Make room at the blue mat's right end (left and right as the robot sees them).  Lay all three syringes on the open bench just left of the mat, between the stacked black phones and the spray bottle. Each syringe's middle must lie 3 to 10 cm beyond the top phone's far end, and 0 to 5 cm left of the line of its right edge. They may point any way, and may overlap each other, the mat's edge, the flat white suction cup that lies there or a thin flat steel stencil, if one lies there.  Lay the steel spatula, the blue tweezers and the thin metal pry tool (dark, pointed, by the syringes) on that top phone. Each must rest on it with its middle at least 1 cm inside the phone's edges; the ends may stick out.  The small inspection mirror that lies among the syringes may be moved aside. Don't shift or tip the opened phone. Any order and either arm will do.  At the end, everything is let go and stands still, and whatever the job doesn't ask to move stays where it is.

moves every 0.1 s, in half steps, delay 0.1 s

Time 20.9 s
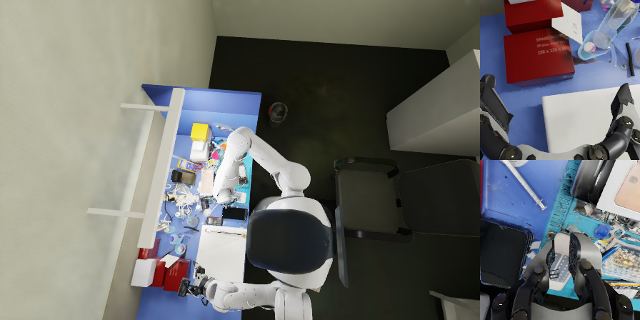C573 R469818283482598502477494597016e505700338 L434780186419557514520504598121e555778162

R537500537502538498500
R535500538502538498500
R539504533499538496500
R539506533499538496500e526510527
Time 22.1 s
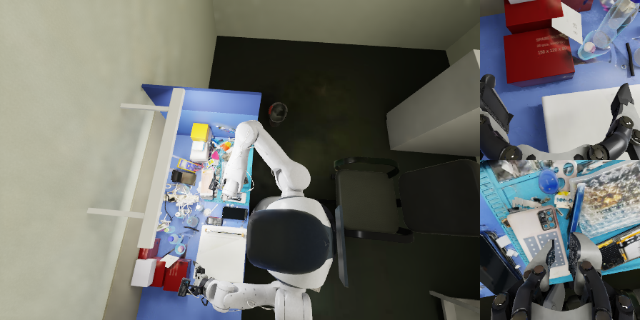C573 R481819299487598513531491595016e513701347 L434780186419557514520504598121e555778162

R513506508500512498500e488480483
R511506507500510498500e481470476
R506502511504506499500
R507504509502508498500
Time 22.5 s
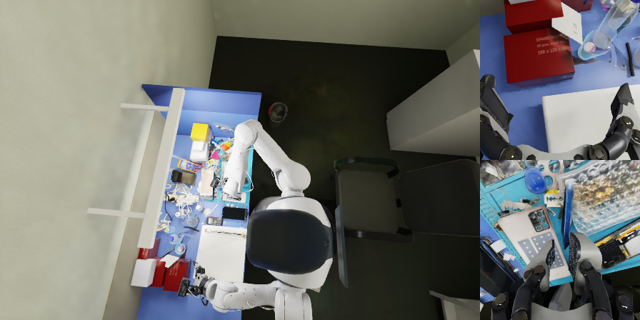C573 R483821301489598514538491592016e512699345 L434780186419557514520504598121e555778162

R507504505500506498500e488482483
R504504503e487480481
R499498504
hold
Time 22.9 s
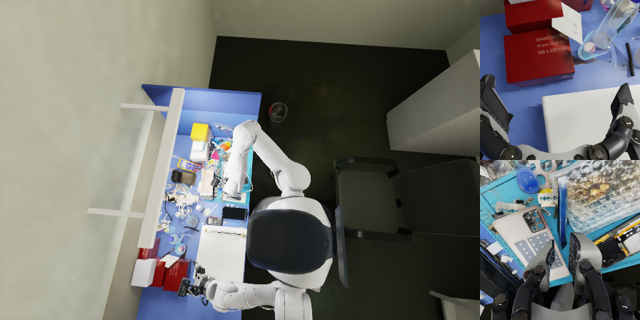C573 R484821301490598514540491591016e511697343 L434780186419557514520504598121e555778162

hold
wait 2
R494514503505500509500
R485528508509502519500
R498534502505500509500
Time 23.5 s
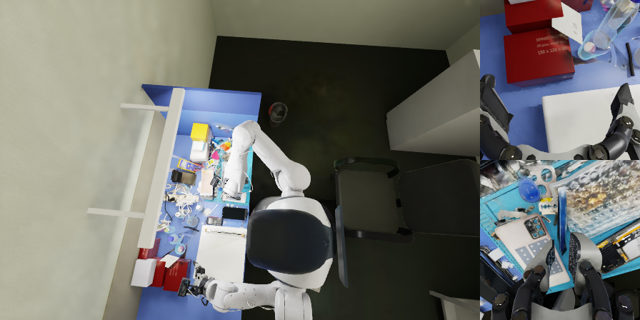C573 R481823303482597518542491590016e509698342 L434780186419557514520504598121e555778162

R506530499e474504473
R498518498e476492471
R499512504
R498506502500500500495
